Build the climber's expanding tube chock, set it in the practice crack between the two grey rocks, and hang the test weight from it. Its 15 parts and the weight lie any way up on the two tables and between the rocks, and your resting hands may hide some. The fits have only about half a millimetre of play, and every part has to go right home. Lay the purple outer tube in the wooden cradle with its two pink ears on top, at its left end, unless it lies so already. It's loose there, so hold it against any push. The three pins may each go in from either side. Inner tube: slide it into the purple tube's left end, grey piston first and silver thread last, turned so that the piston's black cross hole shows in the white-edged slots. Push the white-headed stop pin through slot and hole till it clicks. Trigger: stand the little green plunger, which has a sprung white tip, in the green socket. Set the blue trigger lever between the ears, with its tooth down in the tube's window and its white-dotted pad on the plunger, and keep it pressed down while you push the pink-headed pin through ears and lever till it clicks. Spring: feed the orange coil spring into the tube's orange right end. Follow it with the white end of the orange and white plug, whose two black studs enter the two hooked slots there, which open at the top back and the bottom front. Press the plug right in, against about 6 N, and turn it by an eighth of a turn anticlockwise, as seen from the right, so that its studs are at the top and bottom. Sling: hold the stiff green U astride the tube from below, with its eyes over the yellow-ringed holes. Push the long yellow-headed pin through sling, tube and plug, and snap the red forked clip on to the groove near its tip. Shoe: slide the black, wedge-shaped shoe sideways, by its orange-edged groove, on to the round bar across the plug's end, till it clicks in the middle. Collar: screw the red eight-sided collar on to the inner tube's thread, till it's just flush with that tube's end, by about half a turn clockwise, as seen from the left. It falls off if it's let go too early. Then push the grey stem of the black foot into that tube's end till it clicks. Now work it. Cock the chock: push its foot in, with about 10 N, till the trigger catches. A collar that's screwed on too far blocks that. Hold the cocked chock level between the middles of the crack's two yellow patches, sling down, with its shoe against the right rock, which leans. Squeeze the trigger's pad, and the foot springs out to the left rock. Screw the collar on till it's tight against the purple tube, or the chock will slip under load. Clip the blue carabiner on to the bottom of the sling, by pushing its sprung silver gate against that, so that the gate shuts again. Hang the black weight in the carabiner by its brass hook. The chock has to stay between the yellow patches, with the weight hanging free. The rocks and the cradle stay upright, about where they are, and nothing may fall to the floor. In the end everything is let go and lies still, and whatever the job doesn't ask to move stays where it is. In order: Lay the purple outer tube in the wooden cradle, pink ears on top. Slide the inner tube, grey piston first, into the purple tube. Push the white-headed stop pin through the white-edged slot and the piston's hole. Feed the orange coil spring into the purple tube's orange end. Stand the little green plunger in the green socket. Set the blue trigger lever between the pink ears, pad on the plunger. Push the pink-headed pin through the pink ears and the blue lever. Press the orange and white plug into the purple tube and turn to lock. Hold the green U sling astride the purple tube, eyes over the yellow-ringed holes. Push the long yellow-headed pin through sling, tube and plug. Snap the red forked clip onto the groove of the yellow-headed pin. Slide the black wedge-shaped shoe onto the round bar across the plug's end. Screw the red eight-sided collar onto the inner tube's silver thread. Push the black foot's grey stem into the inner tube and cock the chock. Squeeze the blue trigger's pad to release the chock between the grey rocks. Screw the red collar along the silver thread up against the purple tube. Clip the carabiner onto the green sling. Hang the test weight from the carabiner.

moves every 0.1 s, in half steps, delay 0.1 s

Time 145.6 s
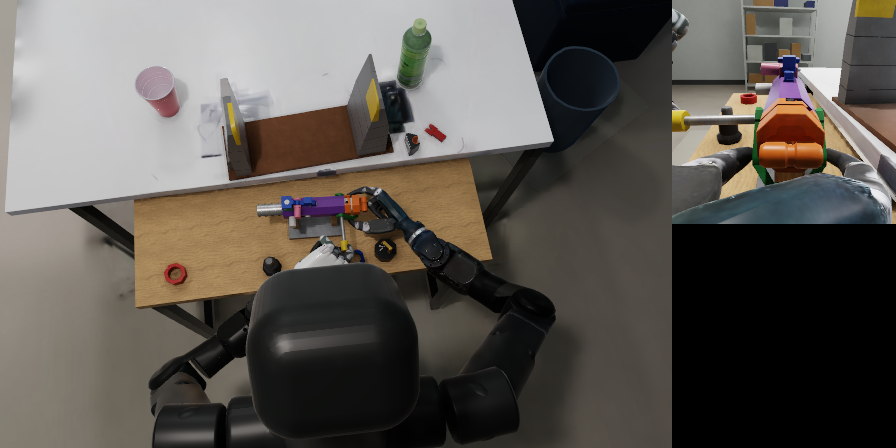C571 R503793358400501495495499600053e588768293 L501788333540554574577437505015e417786261

R505498507
R503498506
R504498504
R504500504
R504500502
hold
R506500505 L502500504
R510500505 L501498506502500498490
R508498505 L501498510
R508500505 L501500512
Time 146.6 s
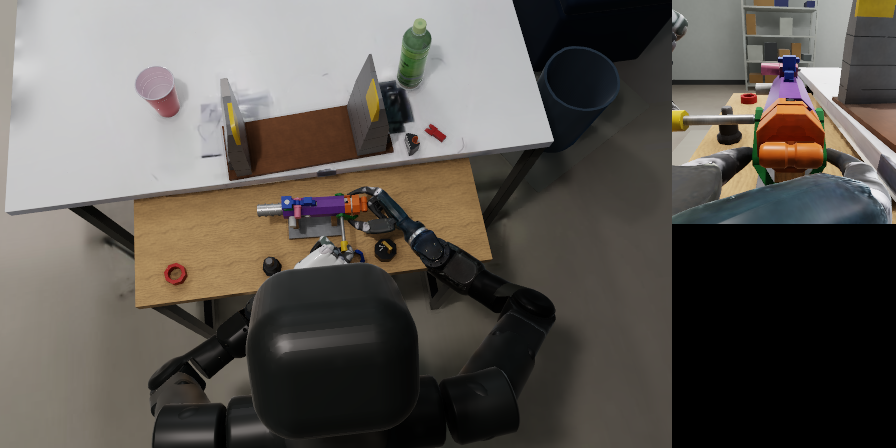C571 R503793358400501495495499600053e588768293 L501788333540554574577437505015e417786261

R506500505 L501500516
R504498502 L500498518
R502496502 L500498522
L498498526
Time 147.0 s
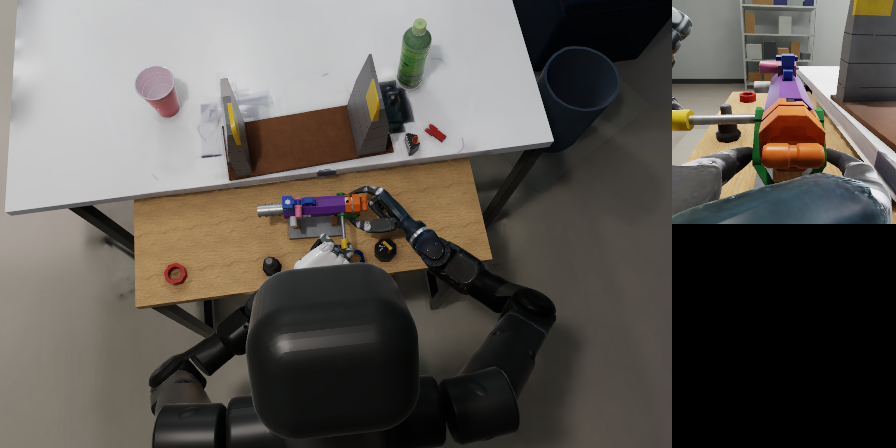C571 R504794358400502496496499600053e588768292 L501789335540554574577437504015e417785263

Re499508492 L497496528
Re497508490 L498496526
L498498526
R498504496 L494500520
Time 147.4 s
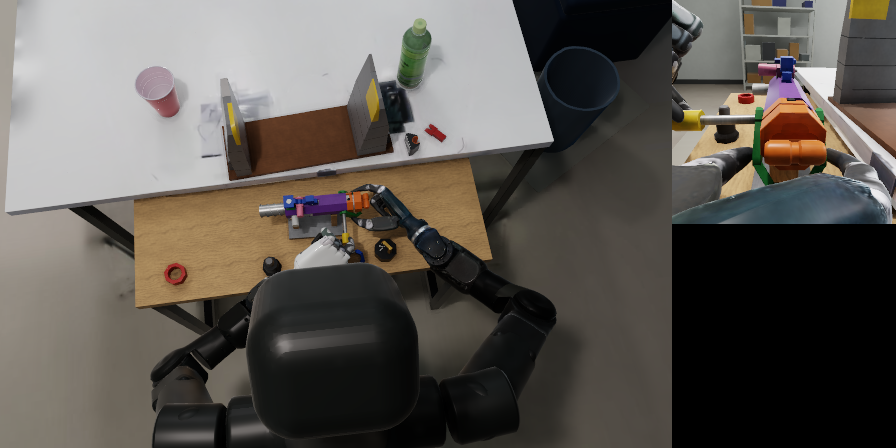C571 R505793359400502496496499600053e588768292 L502788338541553574577436503015e418785265

L494500520
L494498522
L494498524
L494498518
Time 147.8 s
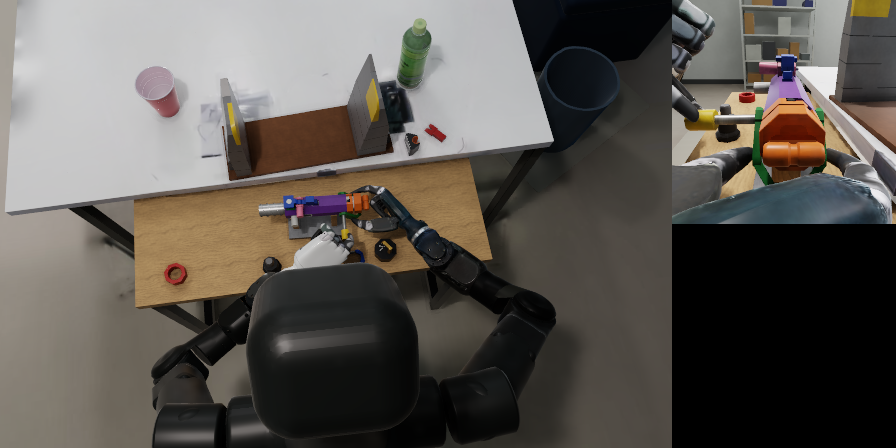C571 R505794358400502496496499600053e588769292 L501788340541554574577437504015e418784267

L497498512
L497498510
L497498510
L497498510
L495498508
